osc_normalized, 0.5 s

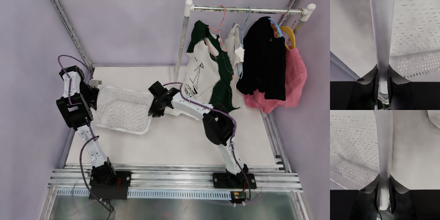R 324 115 95, 28 43 -86, -18 -86 -48, 16. L 371 444 87, 0 -21 -98, -18 -96 21, 15. Camera -173 4 945, 52 4 -85, 2 -100 -3

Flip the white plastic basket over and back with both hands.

[0.041, -0.020, 0.291, -0.025, -0.153, 0.031, 1.00, 0.021, -0.021, 0.277, -0.037, -0.162, 0.017, 1.00]
